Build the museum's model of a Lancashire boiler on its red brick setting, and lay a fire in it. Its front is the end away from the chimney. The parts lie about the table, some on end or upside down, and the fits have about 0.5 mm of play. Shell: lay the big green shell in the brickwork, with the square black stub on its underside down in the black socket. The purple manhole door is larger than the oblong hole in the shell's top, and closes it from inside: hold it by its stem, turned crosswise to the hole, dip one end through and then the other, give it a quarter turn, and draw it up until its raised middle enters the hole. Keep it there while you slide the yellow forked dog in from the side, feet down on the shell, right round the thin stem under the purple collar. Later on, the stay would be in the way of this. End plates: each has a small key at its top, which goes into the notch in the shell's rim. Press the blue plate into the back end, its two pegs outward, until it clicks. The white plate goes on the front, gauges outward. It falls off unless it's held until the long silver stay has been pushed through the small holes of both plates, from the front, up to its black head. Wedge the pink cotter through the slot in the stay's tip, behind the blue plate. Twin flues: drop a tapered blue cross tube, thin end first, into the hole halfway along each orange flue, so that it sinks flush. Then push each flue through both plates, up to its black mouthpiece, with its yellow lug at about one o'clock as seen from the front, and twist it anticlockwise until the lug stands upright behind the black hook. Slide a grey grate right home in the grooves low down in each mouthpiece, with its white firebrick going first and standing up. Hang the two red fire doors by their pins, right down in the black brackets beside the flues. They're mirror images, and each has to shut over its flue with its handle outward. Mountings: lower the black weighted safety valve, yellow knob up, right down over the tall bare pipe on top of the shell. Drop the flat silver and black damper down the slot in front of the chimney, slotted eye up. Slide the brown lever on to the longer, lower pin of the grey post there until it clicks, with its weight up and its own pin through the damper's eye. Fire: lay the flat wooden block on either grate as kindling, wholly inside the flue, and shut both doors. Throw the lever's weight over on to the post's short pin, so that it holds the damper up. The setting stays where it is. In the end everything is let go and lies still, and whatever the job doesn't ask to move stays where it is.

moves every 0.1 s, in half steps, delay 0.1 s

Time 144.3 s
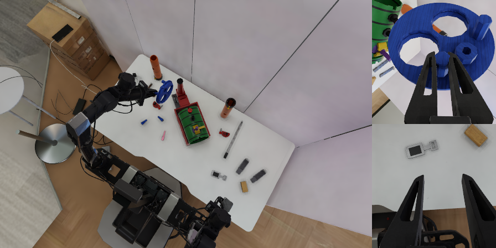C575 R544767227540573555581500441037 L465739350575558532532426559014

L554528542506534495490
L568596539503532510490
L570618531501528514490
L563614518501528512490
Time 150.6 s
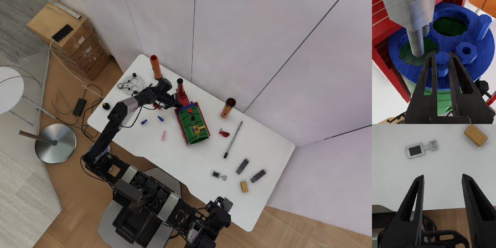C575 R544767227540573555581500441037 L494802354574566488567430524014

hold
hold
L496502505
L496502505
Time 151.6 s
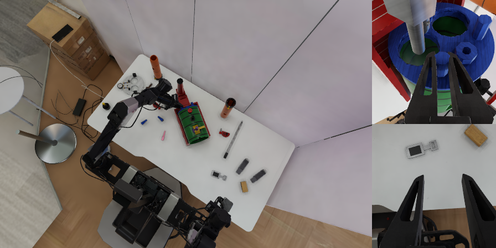C575 R544767227540573555581500441037 L494803353575565487566429524014

L506500481494504499490
L508500477494506499490
L509500476494506499490
L511498472494508499490
L510500473494506499490
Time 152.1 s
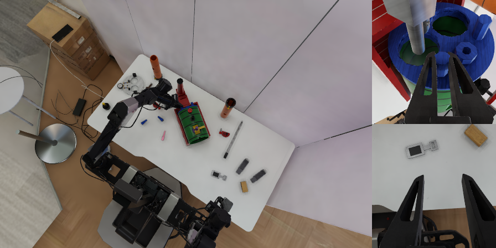C575 R544767227540573555581500441037 L494803353575565487566429524014

L510500473494506499490
L510500473493506498490
L511500474494506499490
L510500473494506499490
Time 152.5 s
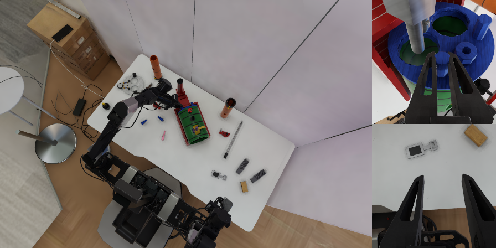C575 R544767227540573555581500441037 L494802353575565487566429524014

L510500473494506499490
L511500474494506499490
L513498473494506499490
L509500478494506499514
L505502484497504500514
L502504493498502501511
L493506515502496503500
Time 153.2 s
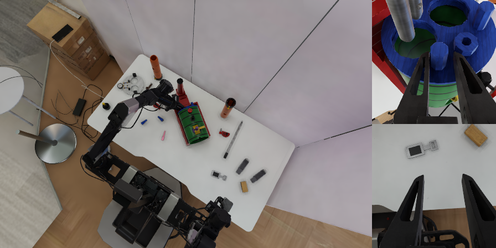C575 R544767227540573555581500441037 L496802350575564483566429523026

L489506516
L491506512
L491506512
L493506510
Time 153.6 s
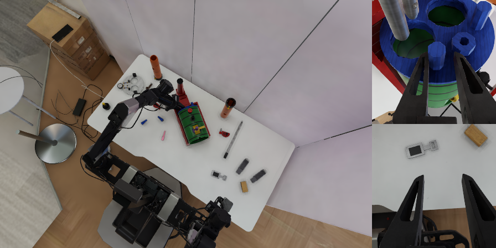C575 R544767227540573555581500441037 L496801350575564484566428523026

L493506510
L493506510
L493508508
L497506502
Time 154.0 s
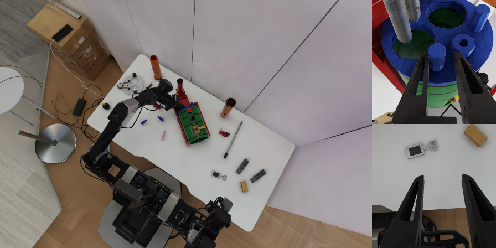C575 R544767227540573555581500441037 L495801351575564485566429524026

L498504501
hold
hold
hold
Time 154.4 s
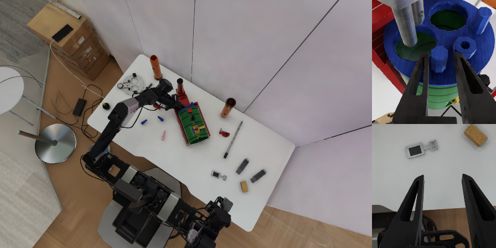C575 R544767227540573555581500441037 L495802351575565485566429524026

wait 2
L487492502
L472482506
L449478518508508497500
L436470527518516491500
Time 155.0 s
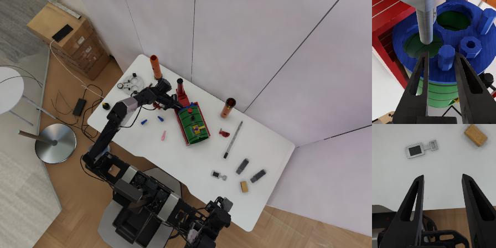C575 R544767227540573555581500441037 L492802352574565484567429522026

L420480537527522490500
L416490537533528488500
L415498536535528487500
L416502535537528485500
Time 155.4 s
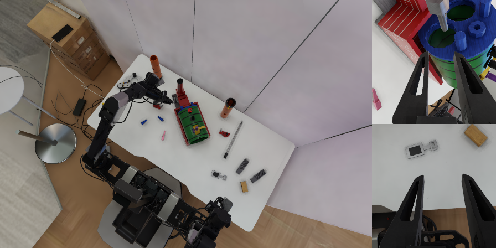C575 R544767227540573555581500441037 L477799359576563484562422492026

L416504535538528484500
L417506536538526484500
L414518539538522487500
L414528541536520488500
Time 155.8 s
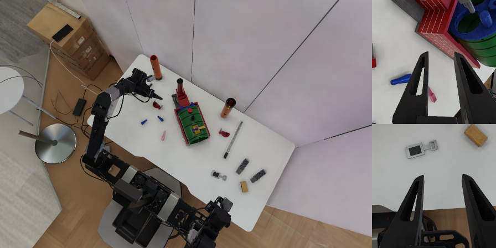C575 R544767227540573555581500441037 L461800366579559485548424456026

L411530541537518490500
L409532542538516492500
L407530539540514490500
L406530537540514490500
